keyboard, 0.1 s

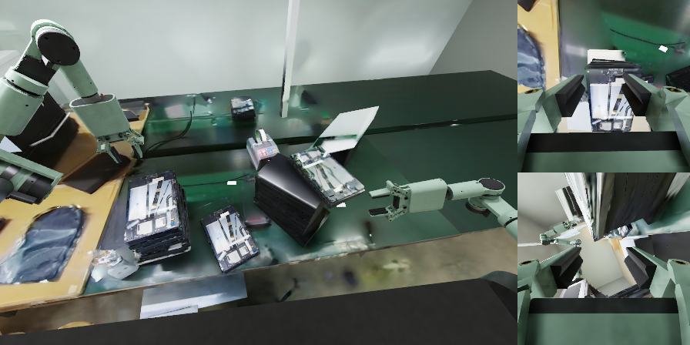R 354 553 361, -98 20 -5, 21 92 -34, 58. L -417 460 484, 0 100 0, 94 0 34, 51. Base. Head -6 48. Camera 810, 0 75 67, 100 0 0

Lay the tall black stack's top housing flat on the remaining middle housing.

R> d17 f6 w15 i1 e1 j2 z2
